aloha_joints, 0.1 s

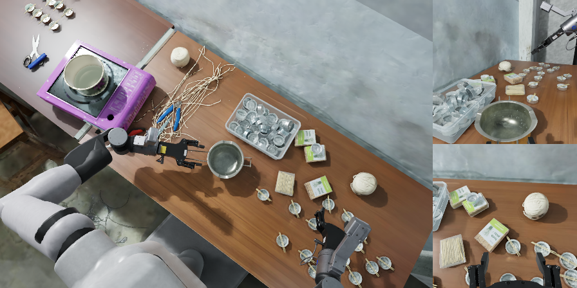R joints -8 15 3 -124 11 64 10, 456 -212 144, 75 19 -63, 22 -98 -3, 70. L joints 31 44 -2 -92 -35 -22 -52, 330 228 81, 57 -80 -20, -82 -58 0, 55. Camera 202 28 1034, 20 19 -96, 68 -73 0
[0.537, 0.766, -0.036, -1.601, -0.607, -0.375, -0.914, 0.78, -0.148, 0.267, 0.059, -2.173, 0.197, 1.110, 0.176, 1.00]

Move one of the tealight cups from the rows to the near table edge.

[0.721, 0.841, -0.209, -1.769, -0.653, -0.282, -0.856, 0.80, -0.143, 0.457, 0.034, -2.172, 0.255, 1.190, 0.315, 0.98]
